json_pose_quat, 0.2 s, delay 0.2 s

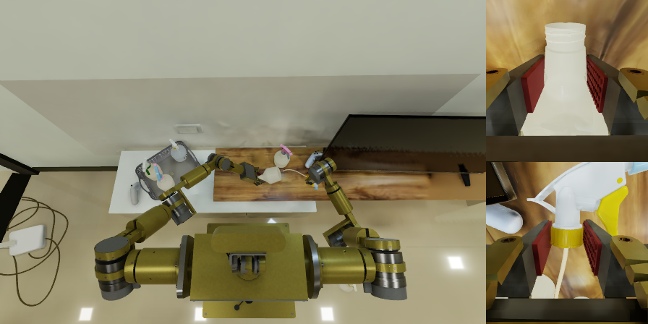R 463 -342 74, 18 3 -98, -94 28 -17, 30. L 478 -84 23, 8 -56 -83, 99 14 0, 35. Camera -9 2 1410, 39 2 -92, 0 -100 -2
{"right": {"position": [0.463, -0.342, 0.074], "rotation": [0.083, -0.597, 0.796, -0.044], "gripper": 0.030}, "left": {"position": [0.478, -0.084, 0.023], "rotation": [0.224, 0.628, 0.720, -0.193], "gripper": 0.035}}

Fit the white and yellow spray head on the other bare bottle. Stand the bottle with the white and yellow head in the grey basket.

{"right": {"position": [0.464, -0.341, 0.094], "rotation": [0.086, -0.597, 0.797, -0.042], "gripper": 0.000}, "left": {"position": [0.478, -0.084, 0.024], "rotation": [0.224, 0.628, 0.720, -0.194], "gripper": 0.000}}
